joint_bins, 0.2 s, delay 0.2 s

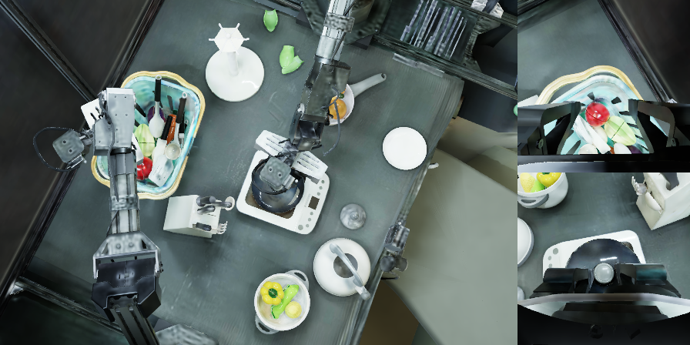R joints 7 11 22 -24 23 35, -32 15 92, 7 57 -82, 99 -13 -1, 24. L joints 32 30 -28 20 98 -120, 296 110 167, 19 35 -92, 88 -48 0, 55. Camera -101 236 1280, 10 -19 -98, -91 -40 -1

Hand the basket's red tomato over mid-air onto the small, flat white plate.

128 132 130 122 123 134 80 124 130 144 127 113 118 224
